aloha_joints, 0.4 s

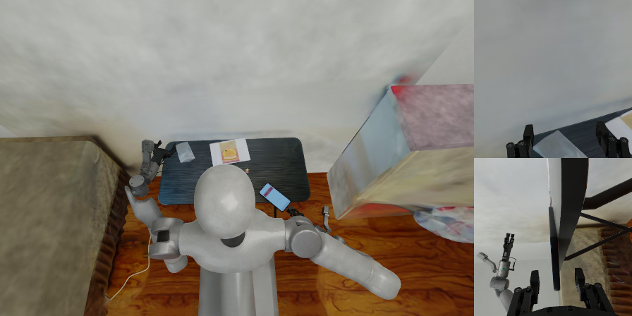R joints -51 58 -14 -84 107 17 70, 192 -279 5, 68 73 -1, -1 0 -100, 41. L joints 4 11 -31 -126 -2 49 -47, 461 324 226, 93 -25 -26, -26 -97 3, 70. Camera -146 -24 1228, 47 1 -88, -1 -100 -2
[0.064, 0.188, -0.536, -2.196, -0.032, 0.863, -0.827, 1.00, -0.889, 1.014, -0.241, -1.471, 1.867, 0.292, 1.229, 0.58]

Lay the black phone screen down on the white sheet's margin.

[0.064, 0.188, -0.536, -2.196, -0.032, 0.863, -0.827, 1.00, -0.838, 0.972, -0.239, -1.512, 1.853, 0.309, 1.149, 0.32]
